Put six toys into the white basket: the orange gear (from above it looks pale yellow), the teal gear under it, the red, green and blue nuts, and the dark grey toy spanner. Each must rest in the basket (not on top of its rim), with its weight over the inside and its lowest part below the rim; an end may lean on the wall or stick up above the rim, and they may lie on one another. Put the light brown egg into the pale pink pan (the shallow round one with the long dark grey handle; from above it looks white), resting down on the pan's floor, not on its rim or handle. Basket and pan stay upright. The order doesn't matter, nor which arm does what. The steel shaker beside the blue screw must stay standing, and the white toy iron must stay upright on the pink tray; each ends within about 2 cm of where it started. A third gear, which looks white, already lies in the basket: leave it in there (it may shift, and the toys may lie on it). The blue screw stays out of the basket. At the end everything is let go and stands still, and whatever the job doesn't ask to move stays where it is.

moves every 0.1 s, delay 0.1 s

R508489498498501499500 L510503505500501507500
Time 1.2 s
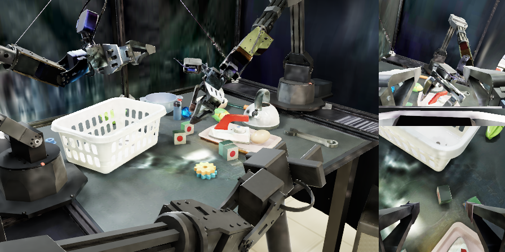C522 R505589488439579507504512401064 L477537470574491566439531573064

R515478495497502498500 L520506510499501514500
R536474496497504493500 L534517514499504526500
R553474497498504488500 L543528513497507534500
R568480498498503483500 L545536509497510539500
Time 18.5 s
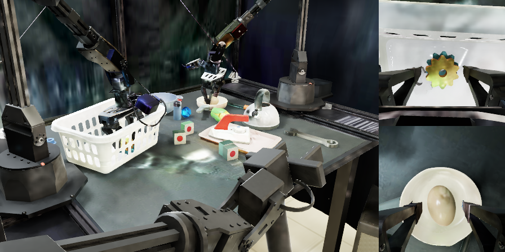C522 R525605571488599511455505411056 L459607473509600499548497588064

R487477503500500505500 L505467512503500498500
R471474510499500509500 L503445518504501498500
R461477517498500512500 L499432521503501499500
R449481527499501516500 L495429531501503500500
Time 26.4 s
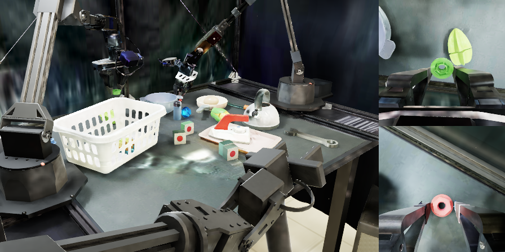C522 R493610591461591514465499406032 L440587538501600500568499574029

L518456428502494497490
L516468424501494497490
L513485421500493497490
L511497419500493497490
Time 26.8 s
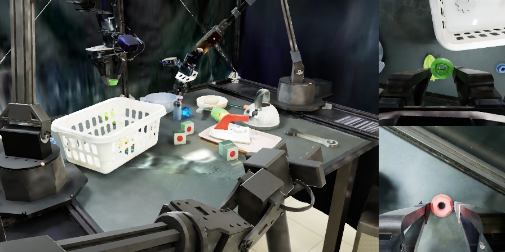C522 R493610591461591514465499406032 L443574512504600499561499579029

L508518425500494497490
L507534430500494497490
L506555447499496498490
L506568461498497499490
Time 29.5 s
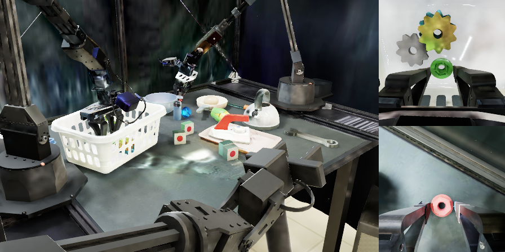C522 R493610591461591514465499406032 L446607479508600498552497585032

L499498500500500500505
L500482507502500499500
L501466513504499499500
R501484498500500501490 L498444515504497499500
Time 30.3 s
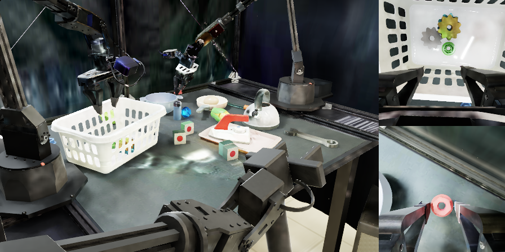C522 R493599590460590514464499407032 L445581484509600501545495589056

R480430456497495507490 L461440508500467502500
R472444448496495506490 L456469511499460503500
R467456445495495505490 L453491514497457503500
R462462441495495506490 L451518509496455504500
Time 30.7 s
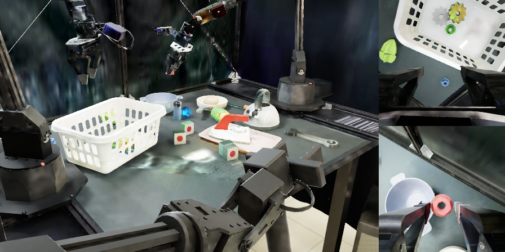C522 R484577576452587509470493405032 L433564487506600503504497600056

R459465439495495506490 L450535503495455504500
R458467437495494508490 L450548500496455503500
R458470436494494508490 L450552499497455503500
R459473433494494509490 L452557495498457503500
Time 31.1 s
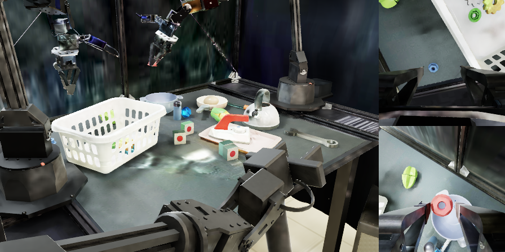C522 R472567558446584502476487404032 L419573491502600501457500590056

R460476432493494509490 L453562492498459504500
R463479428493493509490 L464558491499470503500
R465481426493493509490 L475553491499480502500
R468485424493493509490 L487540493499490501500
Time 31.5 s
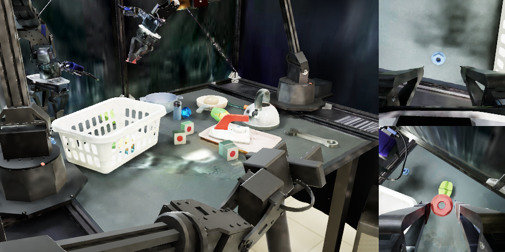C522 R457559536438578491485477404032 L404592491498600500419499559056

R471488423492493509490 L493530494499496500500
R475494421491493508490 L495515498500499500500
R478497420491494508490 L495505501501499501500
R483505421492494507490 L495500500
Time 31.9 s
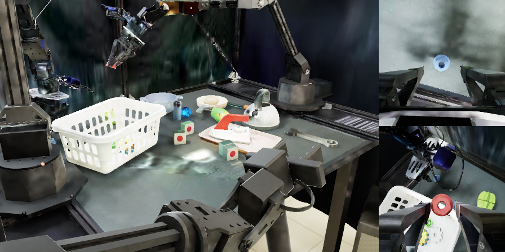C522 R445558507432570478496467406032 L402603491498600500415498553056

R487512421492493507490 L496500500
R491526429493493505490 L496500499
R493538438494495503490 L497500499
R495550455497497501490 L497500499
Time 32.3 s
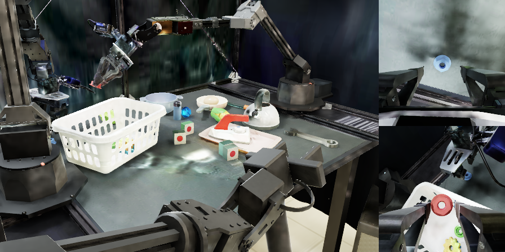C522 R440565484430564469504460409032 L401603492498600500415498553056

R496556469499498500490 L496500499
R497550483501498499490 L497500499
R496542492501499498490 L497500499
R498529497501500499490 L497500499
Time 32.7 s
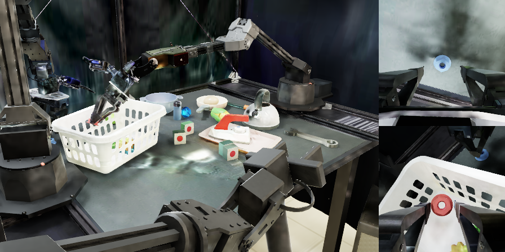C522 R439590472433566466505459409032 L401603492498600500415498553056

R499520499501500499490 L497500499
R500511500 L497500499
R502509500501500499490 L497500499
L497500499
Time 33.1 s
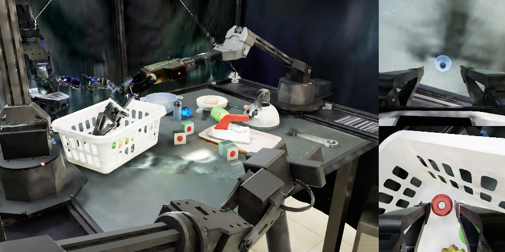C522 R439600472435568467504460408032 L401603492497600500415497553056

L498500499
R500494500
R500494500
R501494499
R501494499
R501494499
R501494499
R501494499
R500494499
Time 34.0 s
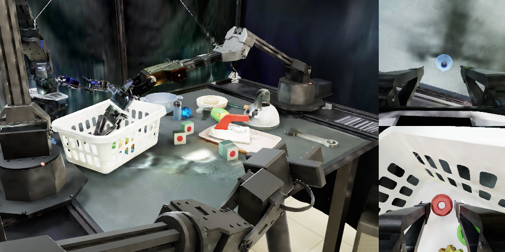C522 R439601472435569468504461408032 L401603492497600500415497552056

R500494499
R500493498
R500493498
R500492498
R499492498
R500492498 L501510494
R499492498 L502520490498500499500
R500492498 L502524491
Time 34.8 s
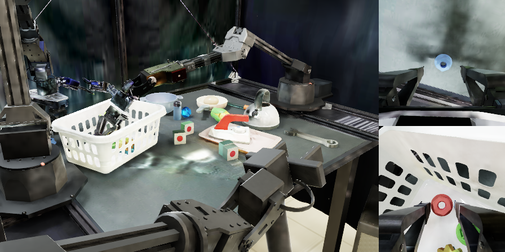C522 R439602472436570468504461408032 L401605491497600501415497552056

R499492498 L501524494
R499491498 L500519498
R499492498 L500515499
R499492498 L499508503500500500500
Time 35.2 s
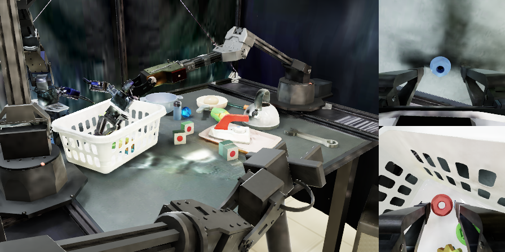C522 R439602472436570468504461408032 L401612489498600500414498552056

R499492498 L498501506501500501500
R499492498 L498501505
R499492499 L499502504
R499492498 L499501504
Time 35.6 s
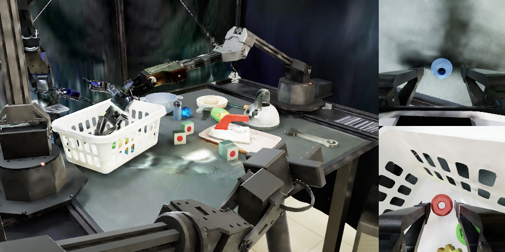C522 R439602472436570468504461408032 L401612490497600500414497552056

R500494498 L499502503
R500497499 L499502503
R500496498 L499502503
R499496499 L499502503
R499496499 L499502503
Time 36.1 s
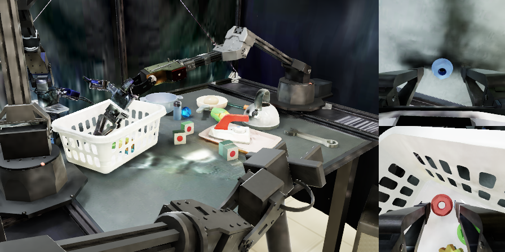C522 R439601472435569468504461408032 L400612490497600501414497552056

R499497499 L500501502
R499497499
R499497499
R500497498
R500497499
R500497499
R499497499
hold
R500497499 L500501500499501500460
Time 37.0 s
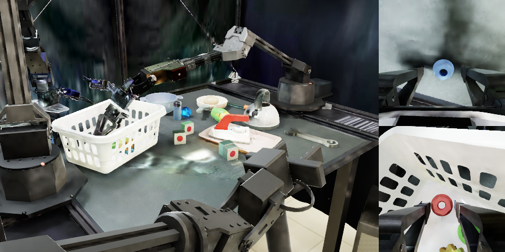C522 R439601472435569468504461408032 L400612491497600501414497552056

R500497499 L500501500499500500460
R500499500 L500501500500500500460
L501501500500500500471
L501501500500500500471
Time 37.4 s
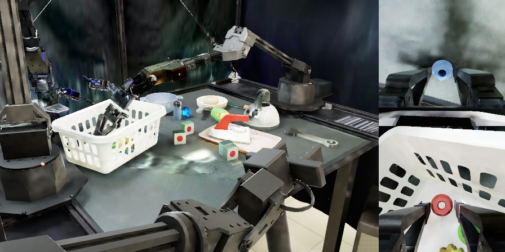C522 R439601472435569468504461408032 L400612491497600500415497552031

L501501500500500500471
hold
hold
hold
hold
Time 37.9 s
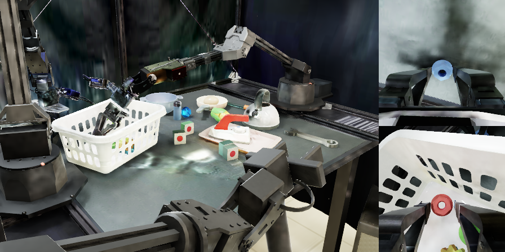C522 R439600472435569467504460408032 L400612491497600500415497552031

R501502500
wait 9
R500500501500500500521
R500500500500500500521
R499498500500500500518
R499496500
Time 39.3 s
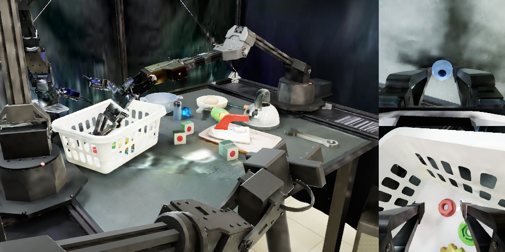C522 R439600472435569468504461408050 L400612491497600500415497552031

R499479500498500502500
R499461500497500504500
R507442498498498504500 L500487505502501500490
R514433499499496503500 L499472510504501501490
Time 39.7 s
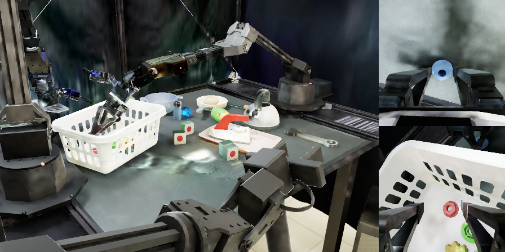C522 R440593472434567467505459409051 L400612491497600500415497552031

R535439494505489499500 L506452512503508501490
R552449491510484496500 L513438512502514500490
R569469488514478494500 L528431511501526500490
R579483487516474493500 L538429511500535499490
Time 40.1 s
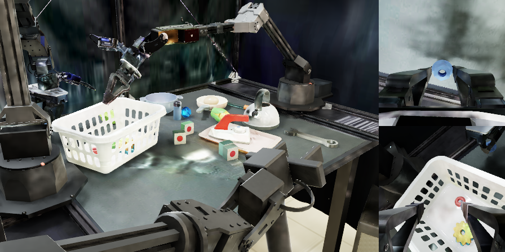C522 R452571471439570463517466408051 L402598493497600501420497560031

R583498491516472493500 L546432509500541499490
R584506495516471493500 L548435505500542499490
R583512500515471495500 L549442499500542498490
R583516503514471495500 L548446494500543498490
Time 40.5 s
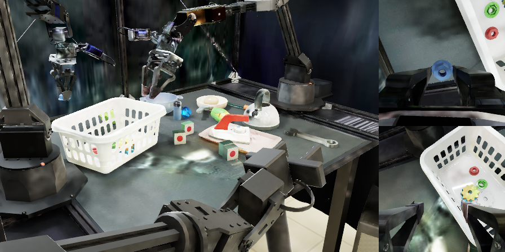C522 R480567467458581460548482414051 L416576494498600500457499590031

R583519506513471495500 L548458490499542498490
R583521509512471495500 L548467488499542498490
R582524513512471496500 L545497483496539498490
R581525516511471496500 L541523479494536499490
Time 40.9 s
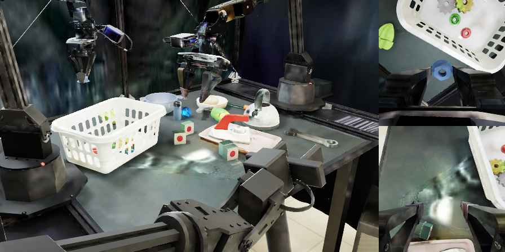C522 R509570469475588460575492435051 L432565490499600498507502600031

R580527519511471497500 L534548480494529499490
R579530521511470497500 L530563484496524499490
R579531524511469497500 L521569486497516499490
R578531526510468497500 L515569486498511499490
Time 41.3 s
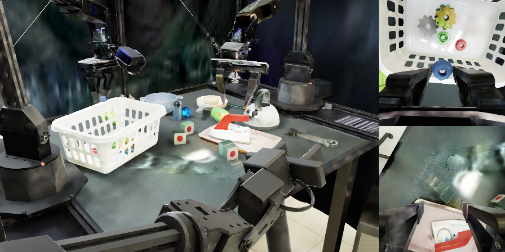C522 R537576475489593465594498467051 L442581485498600494540506591031

R577532529510467497500 L508561486498507499490
R576533530510466498500 L504552486499505500490
R575534533511463499500 L502539487
R575535535511460500500 L501530488
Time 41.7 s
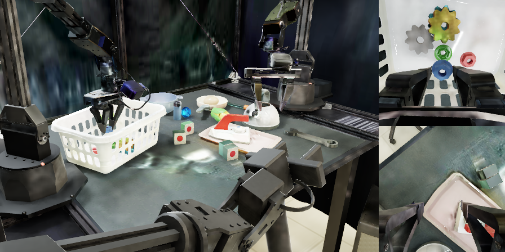C522 R560582483501596471600500503051 L445599482499600493546507588031

R568535536510460501500 L502515495500501500490
R563536536509460501500 L503504501501501499490
R550538532510466501500 L503499501
R540540528510471501500 L502499499
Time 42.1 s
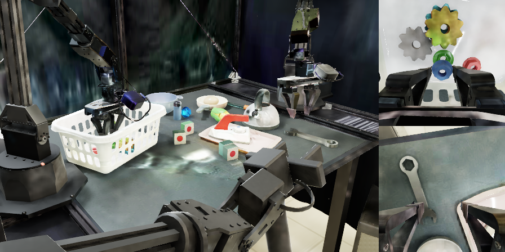C522 R584590493509598481586502551051 L445606481499600494547505588031

R525537520508482500500 L502499498
R516534515507489499500 L502499499
R506522506505496499500 L502499499
R503513501504499499500 L502499499
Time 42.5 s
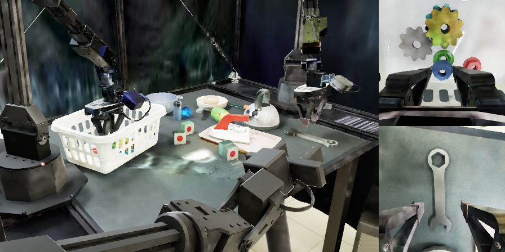C522 R594598498510599487568502573051 L445606481499600495547505588031

R502510501504500499500 L502499498
R502510501504500499500 L502499498
R501510502504500499500 L502499499
R501510502504500499500 L502499499
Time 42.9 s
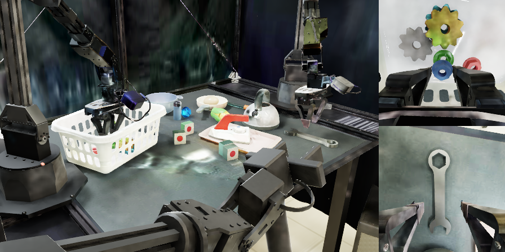C522 R594599498510599487568503574051 L445606481499600495547505588031

R501510502504501499500
R501510502504501498500 L502499499
R501510503505501498500 L502499499
R501510503505501499500
R501510503505501499500
R501510503504501499500
R501510502504501498500
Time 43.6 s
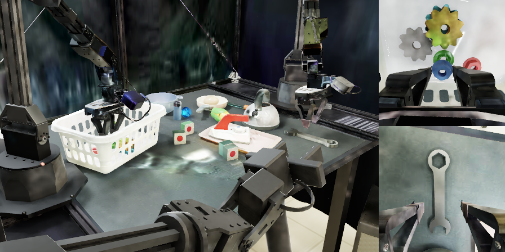C522 R594599498510599487568503574051 L445606481499600495547505588031

R501510503505501498500
R501510503505501498500
R501510503505501498500
R500510503504501499500
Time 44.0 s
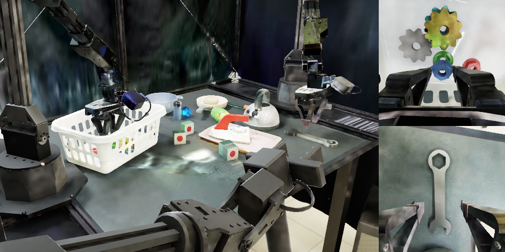C522 R594599498510599487568503574051 L445606481499600494548506588031

R500510503504501499500
R503523507507501498500
R506537512511501496500
R507541512511501496500
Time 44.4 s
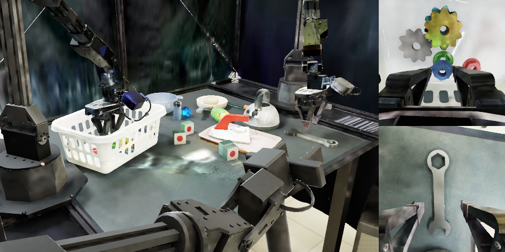C522 R595601498510599488568502573051 L445606481499600494548506588031

R506537509508501497500
R504529507506501498500
R503524508505501498500
R502515504503501499500
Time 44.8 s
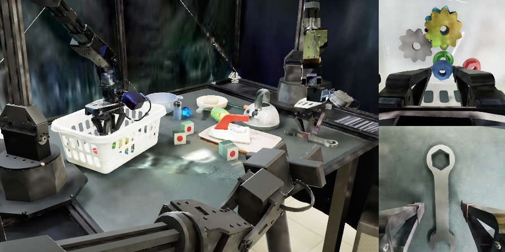C522 R595609498512599491569498573051 L445606481499600494548505588031

R500508499501500500500
R501507502
R501508503503500499500
R501509504504500499500
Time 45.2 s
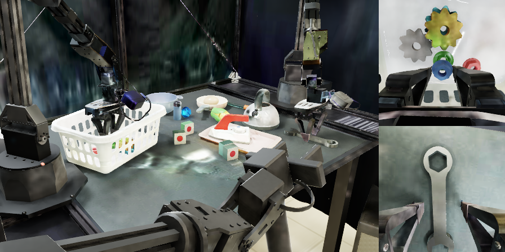C522 R595609497511599489569501573051 L445606481499600494548505588030

R501509504504501499500
R501509504504501499500
R502509504504500499500
R502509505504500499500
R502509504504500499500
R501509505504501499500
R501509505504501498500
R501509505504501498500
R501509505504501499500
R500509505505501499500
R500510505505501499460
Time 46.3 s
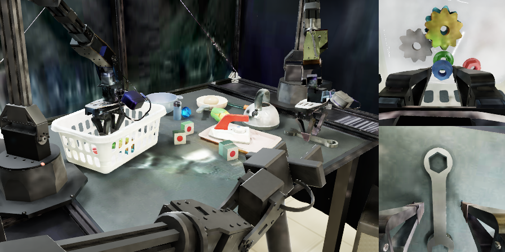C522 R596609497511599489568501573051 L445606481499600494548505588030

R500509504504501499460
R501510504504501499462
R501510504504501499479
R501509504504501499479
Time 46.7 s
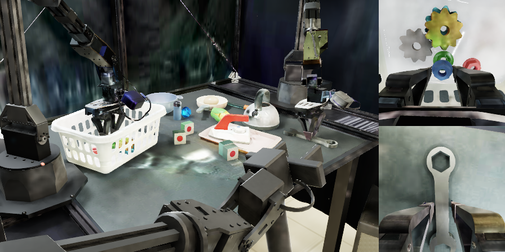C522 R595609497511599489568501573022 L445606481499600494548505588030

R501510505504501499479
R501510505504501498490
R501510505505501498490
R501509505505501499490
R500509504504501499490
R500509504504501499490
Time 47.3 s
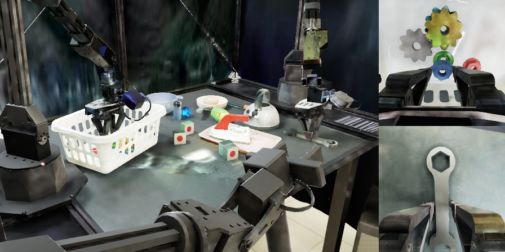C522 R596609497511599489568500573022 L445606481499600494548505588030

R501510504504501499490
R501510504504501499490
R501510504504501499490
R501509504504501499490
R501510505504501498490
R501510505504501498490
R501510505505501499490
R500510505505501499490
R500510505505501499490
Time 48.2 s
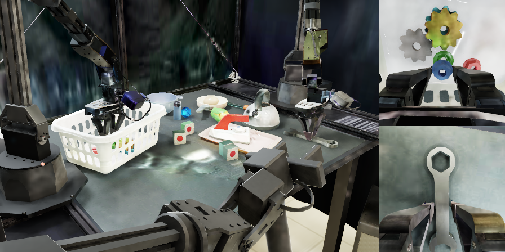C522 R596609497511599489568501574022 L445606481499600494548505588030

R501509504504502499490
R501510505504502499490
R497495498502502499490 L500500500500500500517
R494480493500502499490 L500499500500500500517
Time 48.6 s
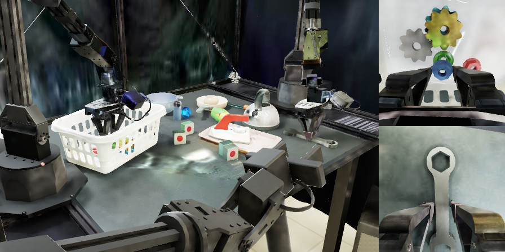C522 R595608497511599489568501573022 L445606481499600494548505588031

R482462489499505499490 L500498500500500500514
R470453488499508500490
R455452485499513501490 L502485506502500499500
R445455481498515501490 L503472512504500499500
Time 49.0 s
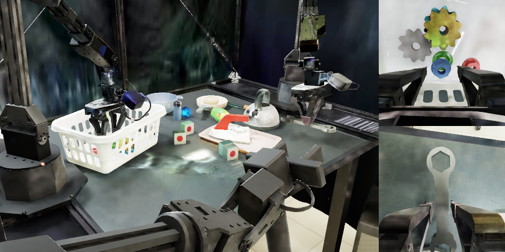C522 R589593493509598483571505570022 L445605481499600494548506588046

R437464478498517501490 L500453512504499499500
R433472477499518501490 L497442509502498499500
R431476476498518501490 L486433503502493500500
R430478476497518501490 L475431500501489500500
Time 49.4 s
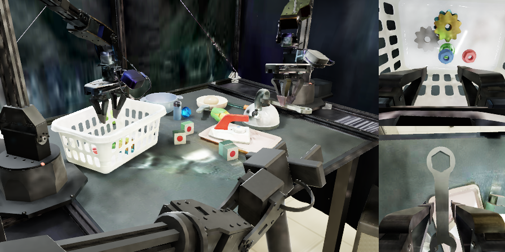C522 R568578486502597476583512555022 L446589483500600497548502588046

R426479476496518502490 L458437497502483500500
R425481477495518502490 L447444494502478501500
R423483479495518502490 L438457486502473501500
R422485481495518502490 L434467479501470502500
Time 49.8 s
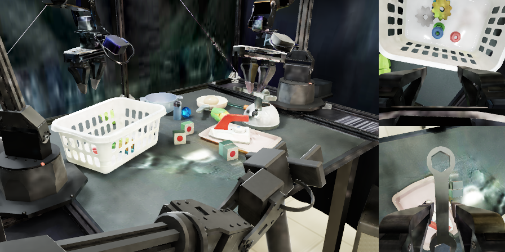C522 R543567479491595469591520536022 L432568482500600499529500596046

R420487484494519502490 L433479471500468502500
R419488487494519503490 L433488465499467502500
R417491490494519503490 L437500463499469501500
R417494493493518503490 L441507464499471501500
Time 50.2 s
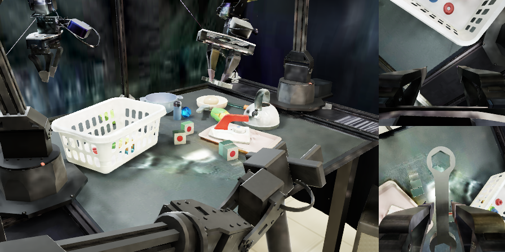C522 R517558474478591464595528514022 L409559473498600502493498600046

R415498497493518502490 L454518472499478501500
R414500501492519503490 L465526479499484500500
R414505505492519503490 L480528487498491499500
R415510508492519503490 L489527492497495499500
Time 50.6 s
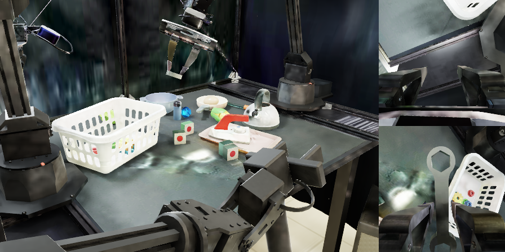C522 R490554474465586462594534491022 L394564464497600502468497595046

R416518512492519503490 L495516498498498499500
R417524516492518503490 L496506502500499500500
R424541517494516501490 L497503502
R432554518495515500490 L497503501
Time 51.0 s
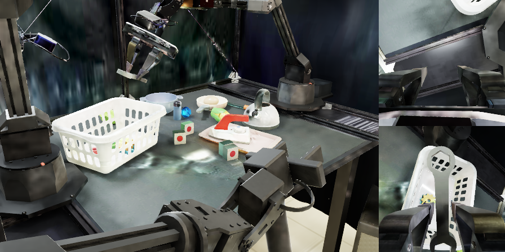C522 R463557478453580463588537469022 L393567464496600502466497594046

R450567512497511498490 L498503500
R464574508499508496490 L498503499
R481576504501504494490 L498503499
R492573503502503493490 L498503499
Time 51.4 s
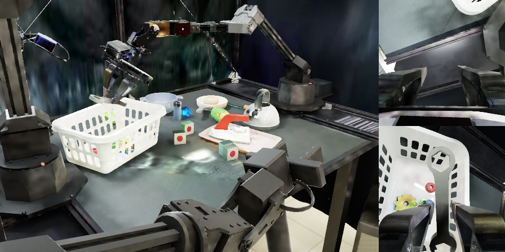C522 R448575482450580467584535458022 L392567464496600502466497594046

R497559503502502494490 L498503499
R500548503502501494490 L498503499
R500536504501501495490 L499503500
R498527503500501497490 L498503499
